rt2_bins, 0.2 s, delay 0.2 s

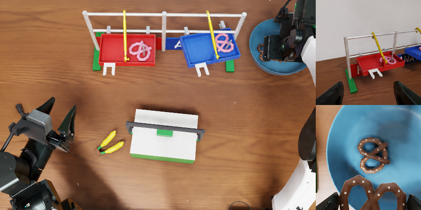R 481 -309 100, 39 -1 -92, -5 -100 0, 66. L 256 255 239, 93 -36 -3, -36 -93 0, 51. Camera 28 32 901, 33 1 -94, 1 -100 -1

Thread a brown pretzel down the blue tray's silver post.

0 131 127 124 127 126 132 77 128 128 128 128 128 128 110
